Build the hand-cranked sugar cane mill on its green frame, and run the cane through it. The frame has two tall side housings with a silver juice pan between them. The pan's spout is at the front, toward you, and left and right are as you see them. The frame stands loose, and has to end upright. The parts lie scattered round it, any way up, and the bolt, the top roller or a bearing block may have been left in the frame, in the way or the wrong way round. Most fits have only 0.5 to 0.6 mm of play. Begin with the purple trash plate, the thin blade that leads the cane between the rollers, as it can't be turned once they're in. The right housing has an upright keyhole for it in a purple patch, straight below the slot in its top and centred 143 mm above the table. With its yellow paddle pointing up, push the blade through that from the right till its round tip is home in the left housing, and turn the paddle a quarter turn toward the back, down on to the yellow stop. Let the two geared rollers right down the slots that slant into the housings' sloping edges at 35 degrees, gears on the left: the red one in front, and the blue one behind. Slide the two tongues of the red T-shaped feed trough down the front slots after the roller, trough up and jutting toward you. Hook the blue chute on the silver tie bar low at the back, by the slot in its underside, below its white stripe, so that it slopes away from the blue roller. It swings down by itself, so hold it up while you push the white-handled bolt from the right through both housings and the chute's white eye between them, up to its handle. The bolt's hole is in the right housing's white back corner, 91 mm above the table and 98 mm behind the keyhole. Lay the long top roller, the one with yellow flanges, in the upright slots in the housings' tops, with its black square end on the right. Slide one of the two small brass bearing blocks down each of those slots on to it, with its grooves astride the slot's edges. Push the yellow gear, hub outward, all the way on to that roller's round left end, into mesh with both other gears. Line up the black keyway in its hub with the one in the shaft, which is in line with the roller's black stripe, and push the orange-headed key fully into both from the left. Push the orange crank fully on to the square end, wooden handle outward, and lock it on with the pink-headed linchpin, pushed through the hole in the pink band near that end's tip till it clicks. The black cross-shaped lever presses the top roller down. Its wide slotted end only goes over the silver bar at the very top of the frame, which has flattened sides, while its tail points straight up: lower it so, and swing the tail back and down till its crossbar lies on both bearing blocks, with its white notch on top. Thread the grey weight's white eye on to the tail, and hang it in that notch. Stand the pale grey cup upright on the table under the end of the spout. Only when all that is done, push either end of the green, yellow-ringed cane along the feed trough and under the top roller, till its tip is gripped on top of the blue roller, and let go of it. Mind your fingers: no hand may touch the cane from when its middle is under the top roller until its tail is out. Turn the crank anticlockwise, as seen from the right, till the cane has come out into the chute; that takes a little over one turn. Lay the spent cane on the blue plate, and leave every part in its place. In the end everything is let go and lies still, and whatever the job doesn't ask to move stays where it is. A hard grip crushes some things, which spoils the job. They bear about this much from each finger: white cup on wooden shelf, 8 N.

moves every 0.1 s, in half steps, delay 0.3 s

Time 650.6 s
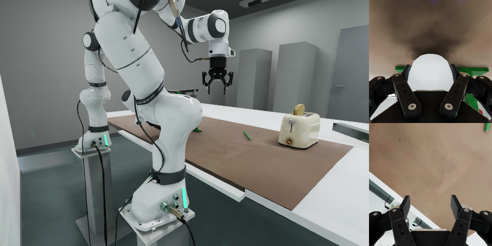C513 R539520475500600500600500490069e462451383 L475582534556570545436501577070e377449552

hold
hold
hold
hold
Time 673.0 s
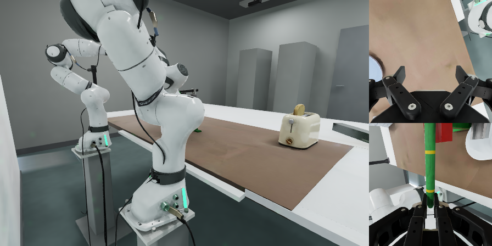C513 R453543523448558562531581450013e452456382 L413520604500600501403500475087e300469569

R496494501
R494494499
R492494498
R489496498
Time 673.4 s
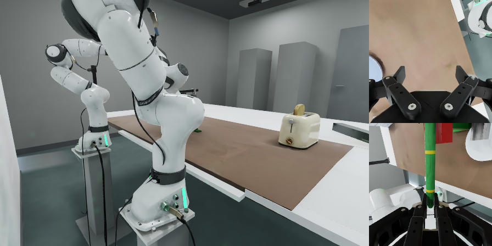C513 R453542523448559562531581450013e452455382 L413520604500600501403500475087e300469569

R491496497
R493498497
hold
hold
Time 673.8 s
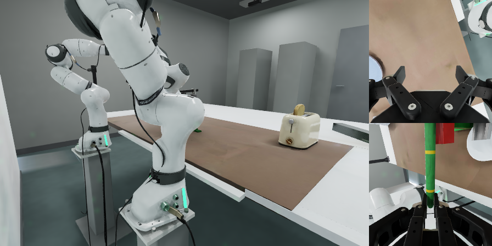C513 R453542524447559561531581450013e454454383 L413520604500600501403500475087e300469569

hold
hold
hold
hold
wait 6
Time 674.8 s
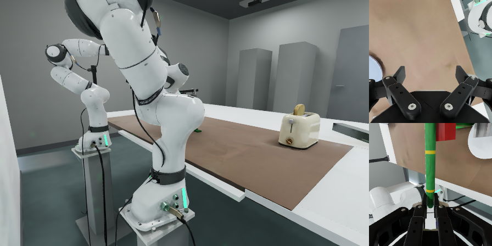C513 R452542524446559561531581450013e454454383 L413520604500600501403500475087e300469569

hold
R509500503
R515500507
R521502512
R523504516502498499490
R525504519
R524506520
R523508523
R523510526503494501490
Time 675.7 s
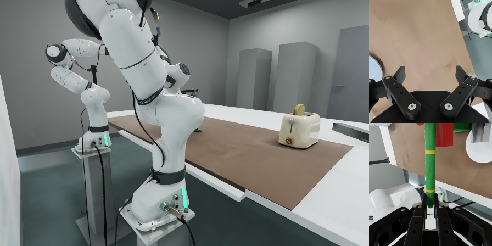C513 R454542524447559561531580449013e454454384 L413520604500600501403500475087e300469569

R521512527501494502490
R522512529501494502490
R525510533
R528510534
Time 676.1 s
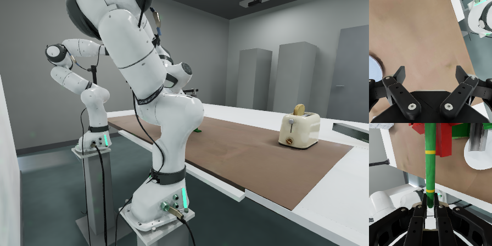C513 R457542525448559562531580449013e453454386 L413520604500600501403500475087e300469569

R536510538
R543510541
R549510544505500497490
R556510546507500495490
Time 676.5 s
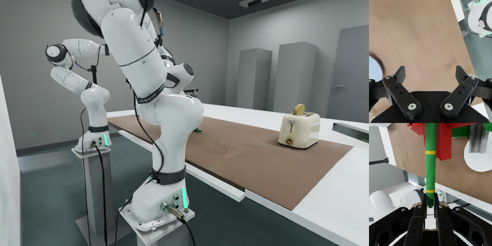C513 R457542527446559560531580449013e455453389 L413520604500600501403500475087e300469569

R563512549508502494490
R568512550509502492490
R567510548509504492490
R551508543508502494490
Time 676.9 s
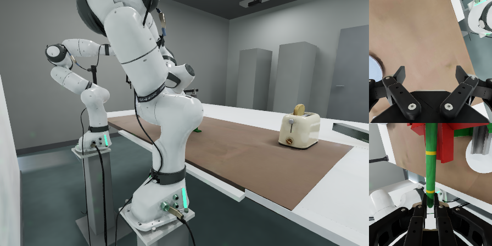C513 R457543528444559558531580449013e457451392 L413520604500600501403500475087e300469569

R537506536507502495490
R530504530507502495490
R525502526505502497490
R528500527507502495490
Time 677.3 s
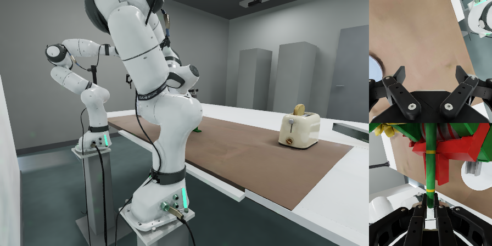C513 R465543532447559561532581450013e459450397 L413520604500600501403500475087e300469569

R532500529507504495490
R535498529507504495490
R535498529507504495490
R535498529507504495490
R535498529507504495490
R535498529507504495490
R535498529507504495490
R535498529507504495490
R535498529507504495490
R535498529507504495490
R538500534507504495490
R540500540507504495490
R541500542507504495490
R544500547507504495490
R546500553507504495490
R548500552507504495490
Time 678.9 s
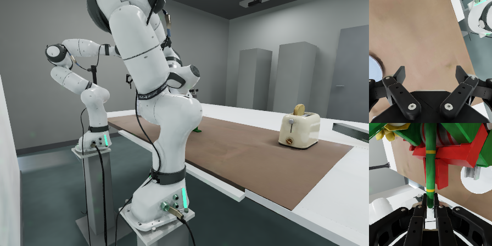C513 R466544533447559561532581450013e460449398 L413520604500600501403500475087e300469569

R547498550508506494490
R548496549508506494490
R549494546508508494490
R548492545508508494490
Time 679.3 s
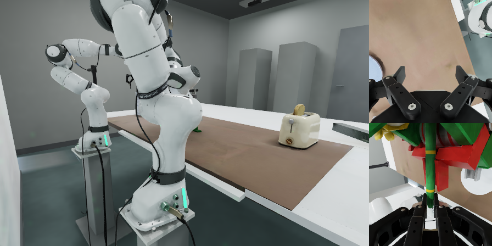C513 R466544533446559560532580450013e462449399 L413520604500600501403500475087e300469569

R548492545508508494490
R548492545508508494490
R548492545508508494490
R548492545508508494490
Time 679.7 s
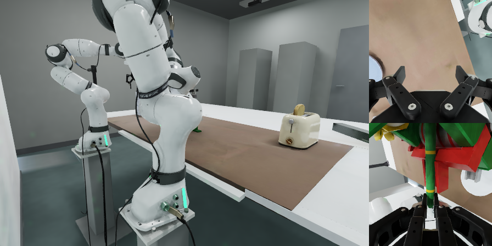C513 R466545534446559560532580450013e463448400 L413520604500600501403500475087e300469569

R526496523505504497490
R505500504502500499490
R500500500
R500500500500500500526
R500500500500500500526
R500500500500500500526
R500500500500500500516
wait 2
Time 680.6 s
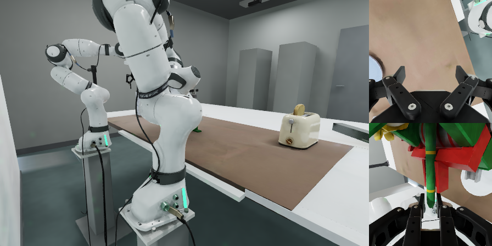C513 R466545534446559560532580450029e463448400 L413520604500600501403500475087e300469569

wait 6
R514486485
R528472471
R544458451498504504500
R550454434493508507500
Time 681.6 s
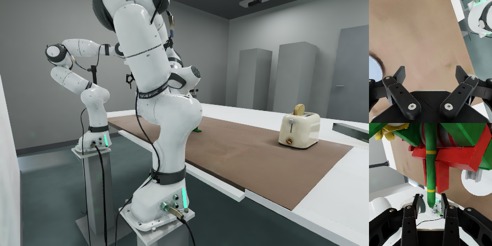C513 R466544534446559560532581450039e463448400 L413520604500600501403500475087e300469569

R545470428485518513500
R536486432478526520500
R531500440473530524500
R533508446469532526500
